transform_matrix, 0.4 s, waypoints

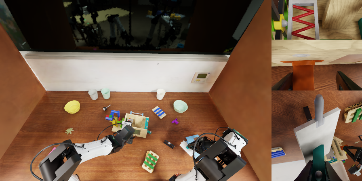R 196 -379 147, 29 64 -71, -69 65 31, 12. L 303 -10 79, 62 -24 -74, -23 -97 12, 48. Camera -57 -32 886, 69 -3 -73, -1 -100 3
right matrix: -0.661 -0.693 0.289 0.196 -0.405 0.654 0.639 -0.379 -0.632 0.305 -0.713 0.147; gripper: 0.012
left matrix: 0.748 -0.228 0.624 0.303 -0.092 -0.966 -0.242 -0.010 0.658 0.124 -0.743 0.079; gripper: 0.048

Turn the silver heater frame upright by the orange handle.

right matrix: -0.322 -0.894 0.313 0.220 -0.650 0.449 0.614 -0.377 -0.689 -0.006 -0.725 0.158; gripper: 0.000
left matrix: 0.574 -0.209 0.792 0.308 -0.320 -0.947 -0.018 -0.006 0.754 -0.243 -0.610 0.072
